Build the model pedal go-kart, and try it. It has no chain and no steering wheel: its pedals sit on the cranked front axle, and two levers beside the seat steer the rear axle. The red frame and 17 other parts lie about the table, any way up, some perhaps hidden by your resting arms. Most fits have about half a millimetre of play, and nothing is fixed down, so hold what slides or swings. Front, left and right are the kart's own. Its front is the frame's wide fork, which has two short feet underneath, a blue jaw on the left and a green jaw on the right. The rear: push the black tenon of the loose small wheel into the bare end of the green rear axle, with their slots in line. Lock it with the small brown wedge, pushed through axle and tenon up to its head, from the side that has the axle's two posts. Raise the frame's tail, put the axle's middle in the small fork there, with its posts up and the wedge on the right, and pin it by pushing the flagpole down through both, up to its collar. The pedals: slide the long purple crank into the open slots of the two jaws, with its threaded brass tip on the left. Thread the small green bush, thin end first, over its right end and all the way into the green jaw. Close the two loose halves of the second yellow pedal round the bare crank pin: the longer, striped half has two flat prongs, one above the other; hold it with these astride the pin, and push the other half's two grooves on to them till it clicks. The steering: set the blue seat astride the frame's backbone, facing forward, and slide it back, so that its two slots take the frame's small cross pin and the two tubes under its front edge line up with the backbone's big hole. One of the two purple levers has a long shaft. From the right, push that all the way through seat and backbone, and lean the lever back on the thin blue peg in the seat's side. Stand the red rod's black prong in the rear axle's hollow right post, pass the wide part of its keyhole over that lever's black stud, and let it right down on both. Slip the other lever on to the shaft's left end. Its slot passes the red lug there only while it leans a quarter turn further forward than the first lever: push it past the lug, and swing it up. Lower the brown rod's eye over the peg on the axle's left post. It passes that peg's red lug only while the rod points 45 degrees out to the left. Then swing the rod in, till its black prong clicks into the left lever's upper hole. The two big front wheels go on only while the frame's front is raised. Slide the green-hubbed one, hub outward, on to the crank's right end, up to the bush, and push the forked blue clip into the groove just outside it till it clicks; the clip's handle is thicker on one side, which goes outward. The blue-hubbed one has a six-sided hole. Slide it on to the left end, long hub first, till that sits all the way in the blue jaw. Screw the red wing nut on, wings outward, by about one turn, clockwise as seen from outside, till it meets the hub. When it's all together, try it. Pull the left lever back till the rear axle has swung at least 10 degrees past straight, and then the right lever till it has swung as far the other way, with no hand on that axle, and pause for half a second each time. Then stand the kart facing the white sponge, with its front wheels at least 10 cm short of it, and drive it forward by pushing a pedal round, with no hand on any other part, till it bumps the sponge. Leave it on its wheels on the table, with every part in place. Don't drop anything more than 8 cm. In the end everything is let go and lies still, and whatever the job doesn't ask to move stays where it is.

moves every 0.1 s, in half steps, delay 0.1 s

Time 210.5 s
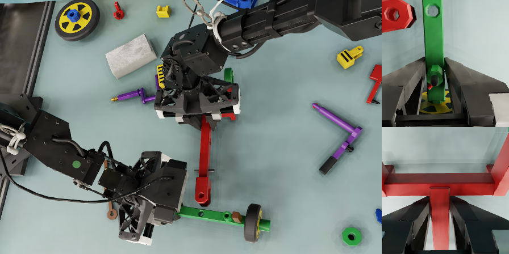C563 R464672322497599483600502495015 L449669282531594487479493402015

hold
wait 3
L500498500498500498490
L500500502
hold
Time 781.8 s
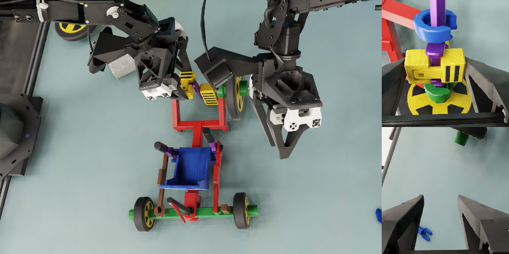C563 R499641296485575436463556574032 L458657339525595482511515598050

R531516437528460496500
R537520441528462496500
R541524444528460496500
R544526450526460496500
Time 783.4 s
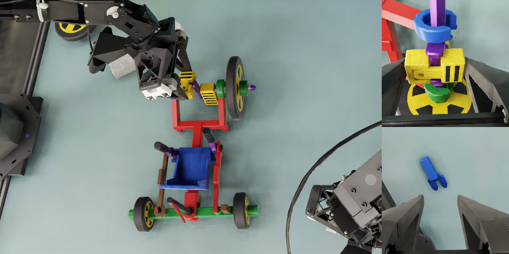C563 R530655270519598503408517534032 L458657339525595482511515598050

R529522485523460512500
R523520486521460514500
R521518486519460514500
R517524488517464513500
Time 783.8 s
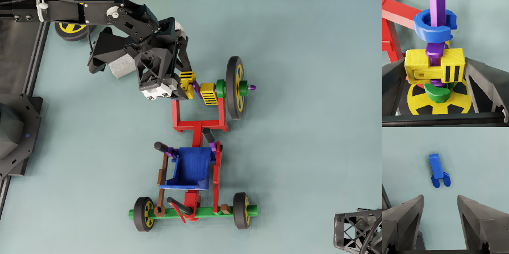C563 R535658268508598518401506513032 L458657339525595482511515598050

R513526493513470511500
R508524495509480507500
R504522498506490503500
R502522502504496502500
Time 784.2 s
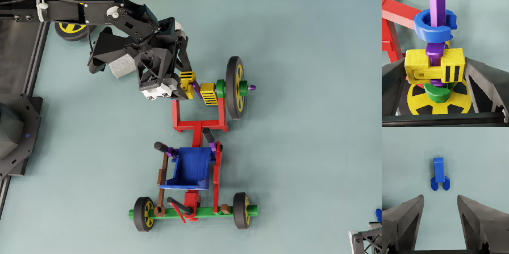C563 R537660267499597524400500499032 L458657339525595482511515598050

R500524502
R500526502
R500524502
R500518500
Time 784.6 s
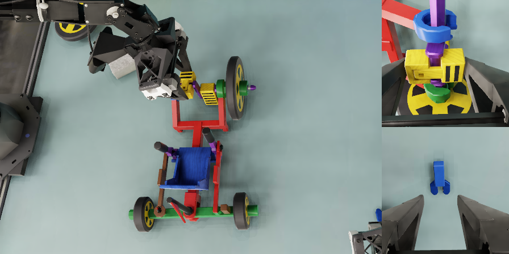C563 R537663268499597525400499498032 L458657339525595482511515598050

R500512500
R500510500
R500508500
R500508500
R500508500
R500508498
R500508498
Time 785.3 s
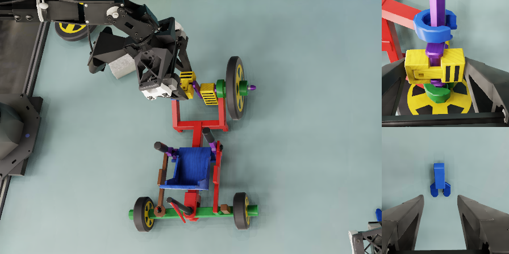C563 R537664268499597525400499498032 L458657339525595482511515598050

R500506498
R500506498
R500506498
hold
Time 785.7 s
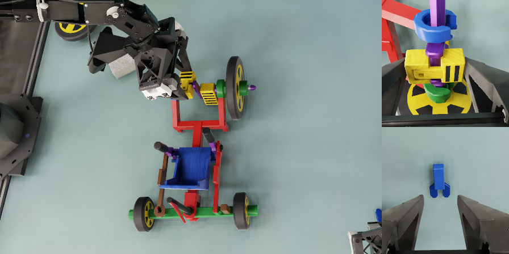C563 R537665268498597525400499498032 L458657339525595482511515598050

hold
hold
hold
hold
hold
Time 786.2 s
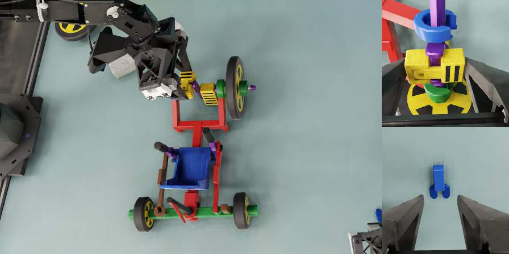C563 R537665268498597526400499497032 L458657339525595482511515598050

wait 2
R500510502498498500500
R502518504
R502516504
R501516506498498498500
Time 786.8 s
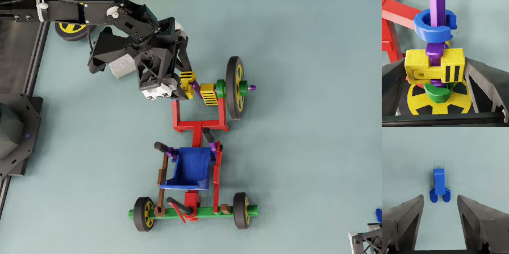C563 R537667268498597525400499497032 L458657339525595482511515598050

R501518506
R501518506496500498500
R501516508
R499514510
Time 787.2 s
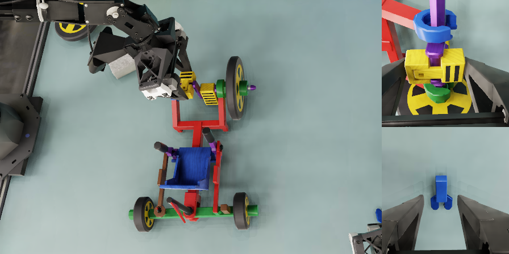C563 R538670268498597523400499495032 L458657339525595482511515598050

R499514510
R499516510
R497510508
R497504506
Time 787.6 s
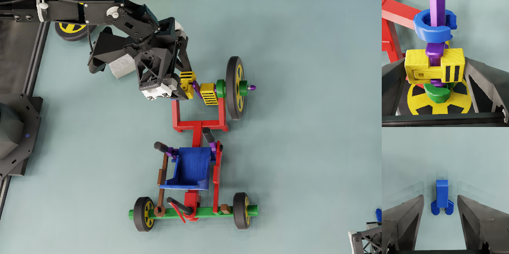C563 R538672268498597523400499495032 L458657339525595482511515598050

R497502506
R499502506
R499500506
R499502506
R499500506
R499500506
R499500506
R499500506
R499500506
R498500504
hold
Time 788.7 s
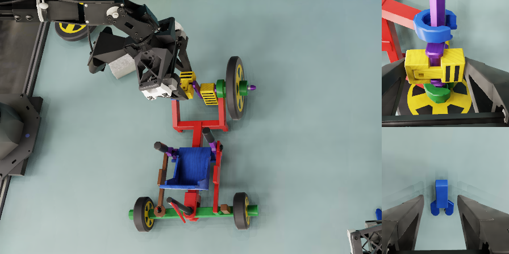C563 R538672269499597523400500496032 L458657339525595482511515598050

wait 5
R498504500
R498506500
R500510502
R500514504
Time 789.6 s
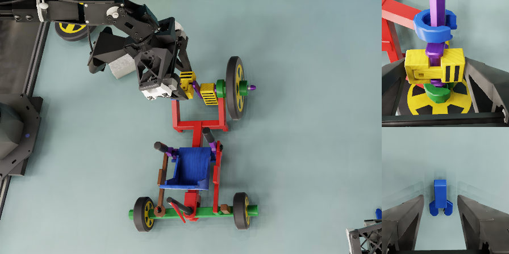C563 R537673269498597523400499496032 L458657339525595482511515598050

R501514506
R500512504
R500512504
R500512504
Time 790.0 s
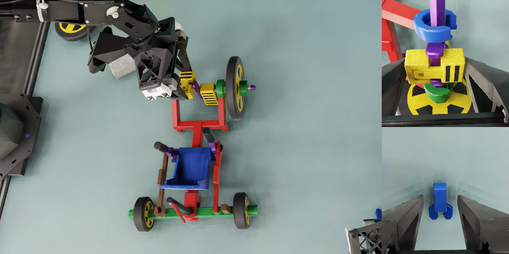C563 R537674270498597522400499496032 L458657339525595482511515598050

R500508504
R500506504
R500504502
R500504502
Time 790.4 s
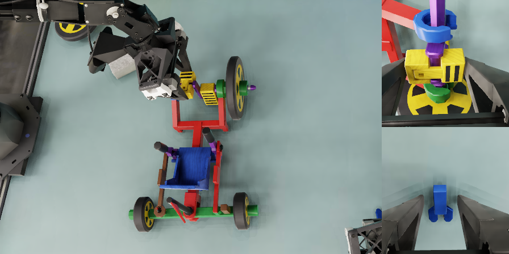C563 R537675270498597522400499496032 L458657339525595482511515598050

R502504502
R502504502
hold
hold
R500500500
R500498500
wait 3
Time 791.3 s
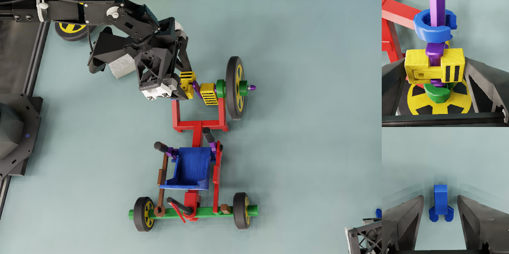C563 R537675270499597523400500496032 L458657339525595482511515598050

hold
R500500500
R500502500
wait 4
R500504498
R500506498
R500504500
hold
hold
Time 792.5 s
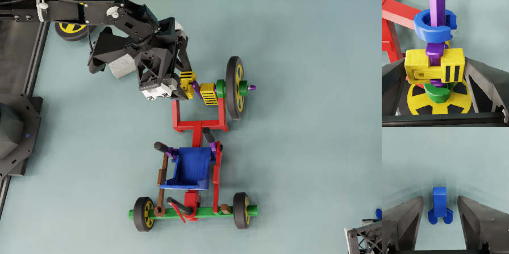C563 R537676270499597523400499496032 L458657339525595482511515598050

hold
R500502500500498500469
R500502500500498500469
R500500500502500500483
R502500502502500500490
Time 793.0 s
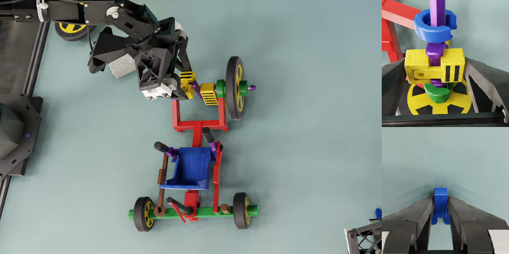C563 R537676270498597523400499496011 L458657339525595482511515598050

R502500502502500500490
R500500500500500500490
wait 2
R500484498
R498466498
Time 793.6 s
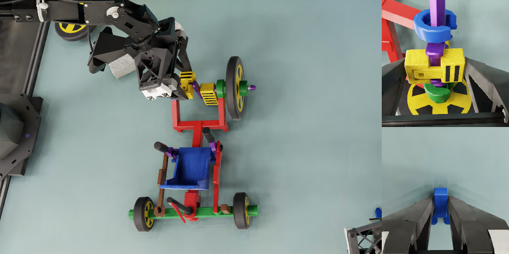C563 R537676270498597523400499496011 L458657339525595482511515598050

R486448495495504506490
R469438489489508511490
R444446485480516520490
R427458486476522526490
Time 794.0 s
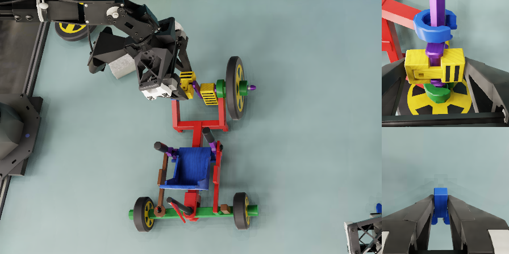C563 R535669271496598521400496499011 L458657339525595482511515598050

R415468491473526530490
R411472494473526530490
R412476502473528530490
R411478510475528532490
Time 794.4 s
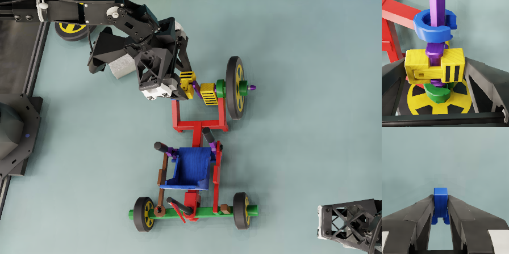C563 R523665271483598509403482515011 L458657339525595482511515598050

R415482519475530530490
R420486529476530530490
R427488540476530528490
R430488546476530528490
